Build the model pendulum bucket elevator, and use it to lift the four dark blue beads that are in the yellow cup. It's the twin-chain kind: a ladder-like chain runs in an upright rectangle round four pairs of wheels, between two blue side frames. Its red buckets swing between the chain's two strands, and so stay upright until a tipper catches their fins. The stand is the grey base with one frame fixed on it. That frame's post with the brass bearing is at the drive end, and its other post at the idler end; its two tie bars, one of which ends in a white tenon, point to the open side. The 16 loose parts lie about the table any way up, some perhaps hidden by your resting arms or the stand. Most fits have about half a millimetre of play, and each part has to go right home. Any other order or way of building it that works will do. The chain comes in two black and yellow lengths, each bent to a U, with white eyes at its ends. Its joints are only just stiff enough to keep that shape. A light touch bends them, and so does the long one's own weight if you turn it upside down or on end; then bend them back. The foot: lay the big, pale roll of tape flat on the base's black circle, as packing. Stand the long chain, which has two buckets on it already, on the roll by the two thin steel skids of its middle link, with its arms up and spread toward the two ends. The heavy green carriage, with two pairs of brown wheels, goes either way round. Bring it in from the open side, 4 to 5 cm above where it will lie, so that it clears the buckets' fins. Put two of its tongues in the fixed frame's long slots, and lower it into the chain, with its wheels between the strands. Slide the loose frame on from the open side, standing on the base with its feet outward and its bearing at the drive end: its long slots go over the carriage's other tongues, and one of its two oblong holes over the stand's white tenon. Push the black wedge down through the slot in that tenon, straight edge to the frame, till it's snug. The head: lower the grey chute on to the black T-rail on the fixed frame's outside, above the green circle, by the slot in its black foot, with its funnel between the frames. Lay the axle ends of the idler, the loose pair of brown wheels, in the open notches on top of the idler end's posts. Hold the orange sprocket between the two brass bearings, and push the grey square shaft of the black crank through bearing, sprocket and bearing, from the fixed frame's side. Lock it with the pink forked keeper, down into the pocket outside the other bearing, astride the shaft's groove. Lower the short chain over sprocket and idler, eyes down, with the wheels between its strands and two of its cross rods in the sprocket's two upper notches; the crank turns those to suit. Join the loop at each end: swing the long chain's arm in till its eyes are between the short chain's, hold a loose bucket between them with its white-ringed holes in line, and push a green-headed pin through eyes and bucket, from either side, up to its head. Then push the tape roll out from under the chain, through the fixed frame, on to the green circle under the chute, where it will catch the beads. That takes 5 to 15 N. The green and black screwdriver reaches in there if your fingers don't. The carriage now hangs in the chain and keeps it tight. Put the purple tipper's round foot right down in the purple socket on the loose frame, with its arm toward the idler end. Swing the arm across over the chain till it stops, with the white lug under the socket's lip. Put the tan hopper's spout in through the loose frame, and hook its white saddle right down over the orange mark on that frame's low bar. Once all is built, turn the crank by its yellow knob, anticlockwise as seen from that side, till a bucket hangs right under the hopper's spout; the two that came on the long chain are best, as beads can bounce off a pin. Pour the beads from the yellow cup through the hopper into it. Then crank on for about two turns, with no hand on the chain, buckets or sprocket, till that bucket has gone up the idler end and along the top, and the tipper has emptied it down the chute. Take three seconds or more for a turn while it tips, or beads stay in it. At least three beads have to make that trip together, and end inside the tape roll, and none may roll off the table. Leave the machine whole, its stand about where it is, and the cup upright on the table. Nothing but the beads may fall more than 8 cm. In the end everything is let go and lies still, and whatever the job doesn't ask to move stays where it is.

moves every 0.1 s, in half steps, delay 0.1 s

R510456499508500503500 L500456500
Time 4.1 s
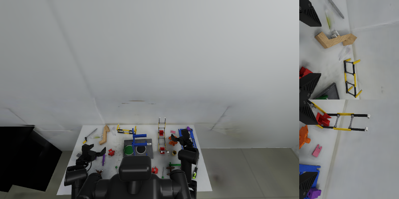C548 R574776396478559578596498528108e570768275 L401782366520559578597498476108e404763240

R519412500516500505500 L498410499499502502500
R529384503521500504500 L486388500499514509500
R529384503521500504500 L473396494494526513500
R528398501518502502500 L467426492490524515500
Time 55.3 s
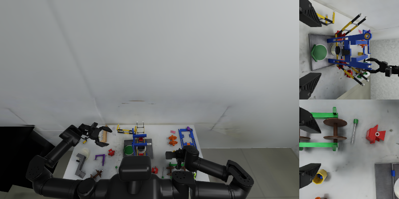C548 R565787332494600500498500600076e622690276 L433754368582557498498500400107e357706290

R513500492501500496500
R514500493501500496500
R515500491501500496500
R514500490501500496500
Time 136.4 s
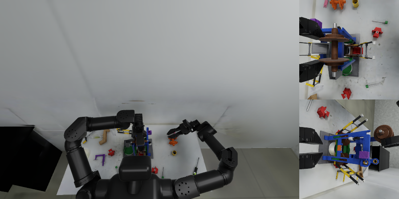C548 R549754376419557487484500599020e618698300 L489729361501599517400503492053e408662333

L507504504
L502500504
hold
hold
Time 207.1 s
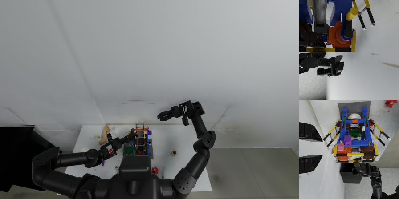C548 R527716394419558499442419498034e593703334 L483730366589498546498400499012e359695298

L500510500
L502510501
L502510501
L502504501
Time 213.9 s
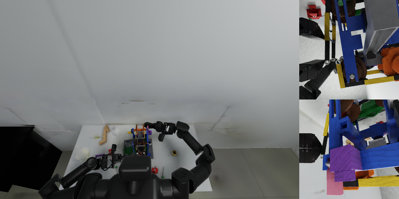C548 R495754403412534532471407521000e601728317 L487756333600500507501401483052e364737271

R501502491 L499498509
R501502496 L499500504
hold
hold
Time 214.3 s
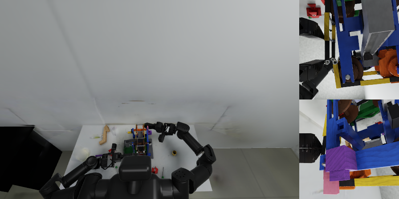C548 R495754401412534532471407522000e602727316 L487756334600500507501401487052e365738273

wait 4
R502500494 L500500507494500501500
R502500489 L500498512490500501500
R502500487 L498498513491500499500
R500498486 L498498513491500499500
R499498490 L499498509493500500500
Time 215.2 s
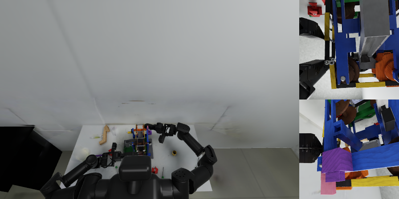C548 R495754399412534532472407522000e603727315 L487755336600500507500400493052e365738274

R501500491 L499498509494500501500
R501500491 L500500512493500500500
R501500491 L498500511494500498500
R501500491 L499500504
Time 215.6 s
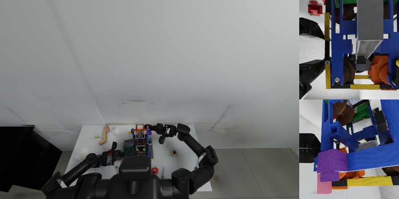C548 R495754397412534532472407522000e604727313 L487755338600500507500400498052e365739275

R500498488
R500498493
hold
hold
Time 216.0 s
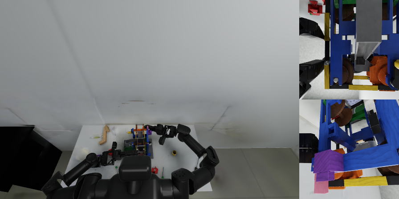C548 R496754396412535532471407522000e605726312 L487755339600500507500400499052e366739276

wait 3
R513494509
R527490518
R538486518
R538486508
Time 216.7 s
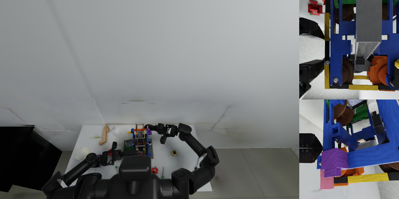C548 R498753397411534531472407522000e606725312 L487755339600500507500400499052e366739276

R534488503
R519494503
R517496504
R516496501
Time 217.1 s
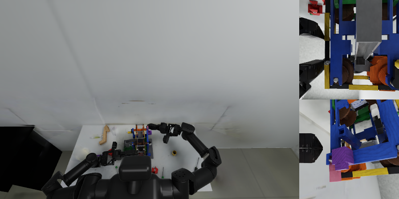C548 R503751397411534531472407522000e607723311 L487755339600500507500400499052e366739276

R521494502
R518494502
R518494502
R518494502
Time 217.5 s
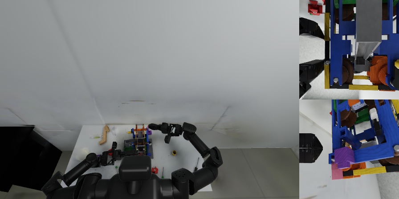C548 R506750396411534531472407522000e609722310 L487755339600500507500400499052e366739276

R515494503
R509498504
R505498503
R502500504
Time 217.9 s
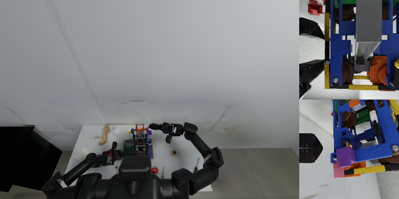C548 R508749396411534531472407522000e609721309 L487755339600500507500400499052e366739276

R502500504
hold
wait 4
R514512476489508498540 L485500486
R527524451478516497540 L470500469
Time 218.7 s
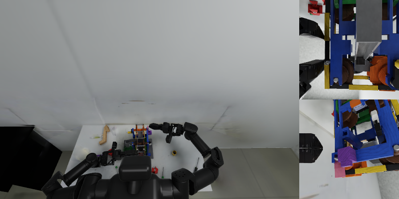C548 R509749396412535533472407523003e610720308 L486755338600499507499400499052e365738275

R522528452481512497540 L474502474
R520530448479512496540 L468502479
R526530443474516495534 L453500484
R522528452481512497524 L463504487
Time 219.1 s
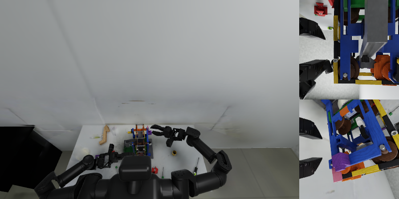C548 R513752390416540536474411537048e616715300 L481754334600499507499400500052e361730273

R520528451481512497511 L466502482509506504500
R526532443473516497500 L457496474519512500500
R522526452479510496500 L466496482513508502500
R520528451479512496500 L479498484516510501500
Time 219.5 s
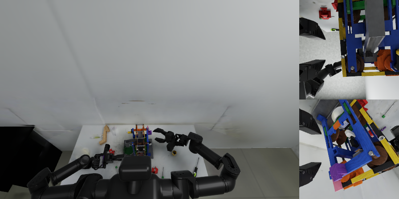C548 R519758379421548538477419554071e621703290 L472754330600499503499400491052e357717275

R526532443474516495500 L485494476526516500500e502506494
R519526450481512497500 L486492488519512500500e502514489
R516528451481512497500 L487494494520512499500
R515536441473516497500 L483500489526516498500
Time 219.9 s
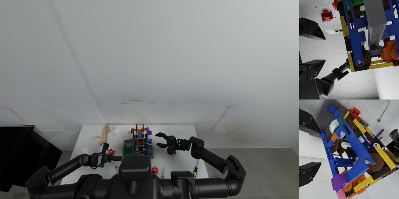C548 R523762370426555538481428567071e622694284 L469753327600500493498403477052e356715276

R511530450478512497500 L487500494520512499500
R507532449479510496500 L487506498518512498500
R507538442474514495500 L482512498522518495500
R502532446479510496500 L486510503518514495500
